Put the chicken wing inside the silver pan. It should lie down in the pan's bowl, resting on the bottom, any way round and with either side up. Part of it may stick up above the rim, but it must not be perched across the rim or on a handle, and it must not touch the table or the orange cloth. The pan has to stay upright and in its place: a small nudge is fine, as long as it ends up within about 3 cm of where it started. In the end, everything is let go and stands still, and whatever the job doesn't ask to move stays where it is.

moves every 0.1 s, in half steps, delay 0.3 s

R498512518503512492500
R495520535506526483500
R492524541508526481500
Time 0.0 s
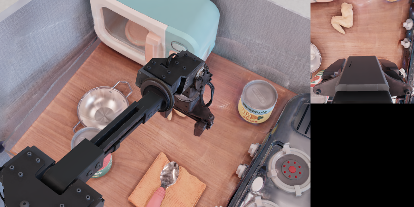C561 R518679340501600500416501555056

R484526544508524483500
R486530542508524483500
R486532540506524483500
R486536540509526485500
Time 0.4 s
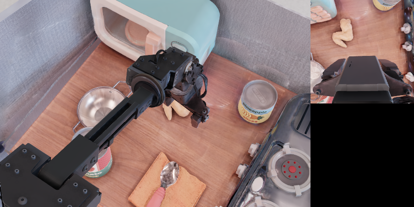C561 R518681346513599507428504570056

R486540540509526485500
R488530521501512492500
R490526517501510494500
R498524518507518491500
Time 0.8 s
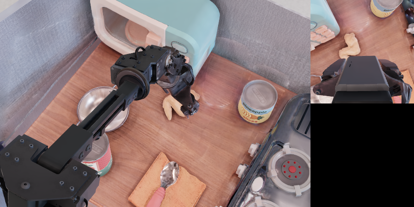C561 R517687355528595512448504586056

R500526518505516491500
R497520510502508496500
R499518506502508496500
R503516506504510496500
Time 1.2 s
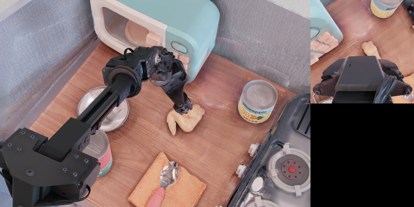C561 R516690358532594513456503590056

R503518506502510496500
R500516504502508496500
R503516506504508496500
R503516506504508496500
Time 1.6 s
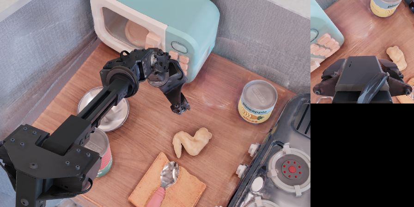C561 R517693359536592514463501593056

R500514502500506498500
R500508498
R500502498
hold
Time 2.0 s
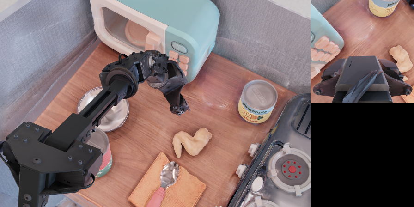C561 R517696361539591515468498595056

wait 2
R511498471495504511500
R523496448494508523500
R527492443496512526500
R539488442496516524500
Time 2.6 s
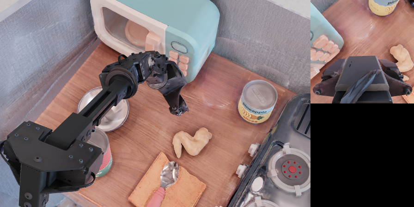C561 R517697360538591514467499595056

R534488451498516522500
R526490457498514518500
R523488464497512514500
R516490474499508510500
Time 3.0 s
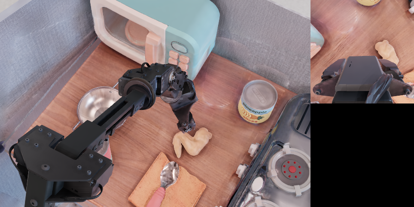C561 R520698352523597508471499596056

R514492483501508512500
R512492483499508514500
R512496481497510514500
R514496483497510514500
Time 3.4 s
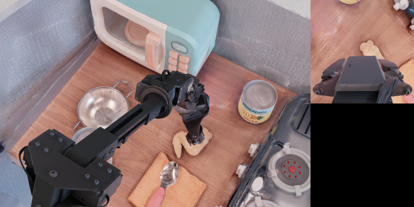C561 R522699346514599504475500597056

R512498483498508516500
R511502485499508514500
R509502489499506508500
R508498495
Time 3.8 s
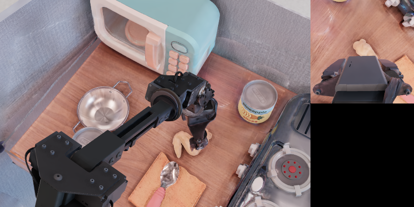C561 R523697343506600501479500598056

R504500498
hold
R504500498
R504498498
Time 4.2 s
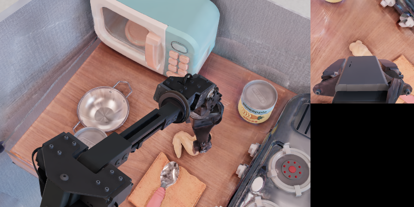C561 R524698342502600500481500598056

hold
hold
hold
hold
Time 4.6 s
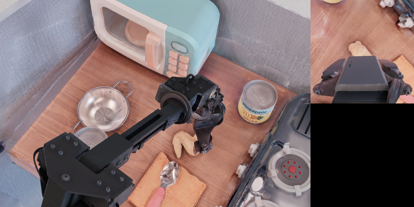C561 R525698341501600500481500598056

R496530500
R494558501
R494556499
R494540499
R496518500500502502460
R498506502500502502460
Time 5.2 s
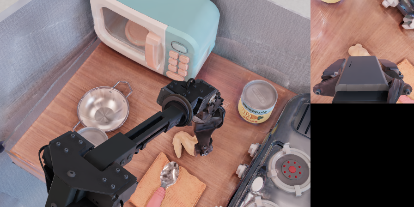C561 R525703342501600500481500598056

R495474507500500500460
R493446511502500500460
R483432512500500500460
R482420518
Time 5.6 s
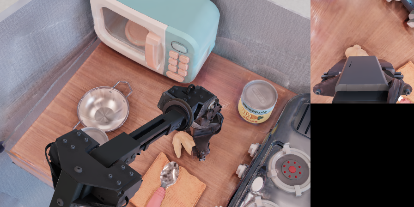C561 R524706341500600500482500598046

R485444515506498495490
R491470511504498496490
R495488507
R494492505
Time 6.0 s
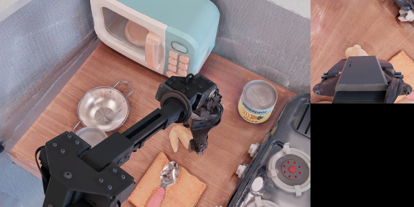C561 R522698341498600498483502599046

R494492505
R496492504
R496494504
R498496502
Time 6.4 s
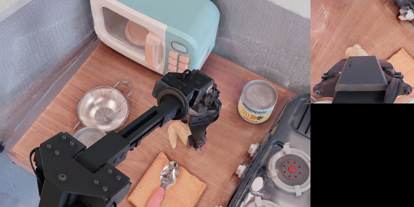C561 R522696342498600498483501599046

hold
hold
hold
hold
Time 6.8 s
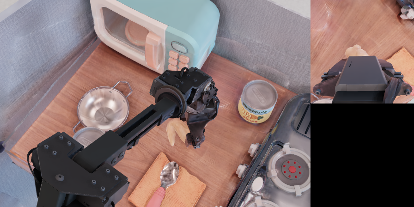C561 R521695343499600499483501599045

R473502511
R446504519
R440502524
R432500526502494500490
R428500529
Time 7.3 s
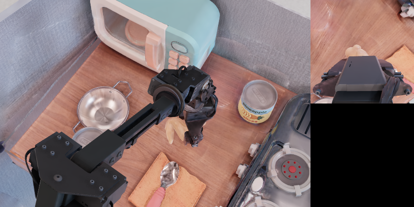C561 R519695343499600499485501599045

R429496531
R425498533500494498490
R423500533500494498490
R423502531500494500490
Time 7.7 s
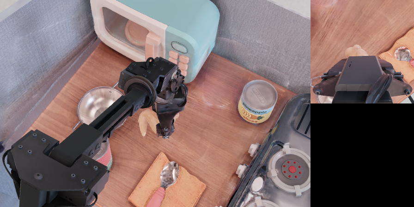C561 R507695348498600499485501599045

R423508531500494500490
R425512535
R446512525500494500490
R461528512500494500490
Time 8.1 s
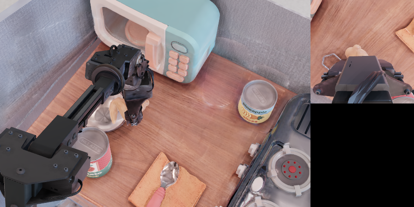C561 R494694353498600499485501599045

R469544507
R480552502
R486550497
R496540496
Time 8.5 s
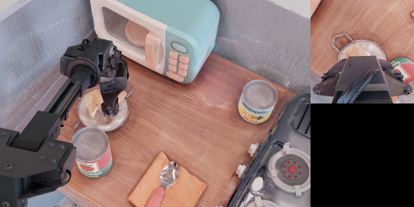C561 R484695358499600502484498599045

R500530498
R500520498498500500514
R500516496498500500511
R500512498498500500510
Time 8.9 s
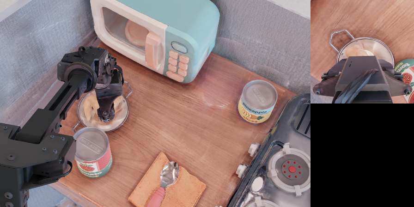C561 R482701358499600502483498598045

R500510500
R500510498
R500510496
R500508498
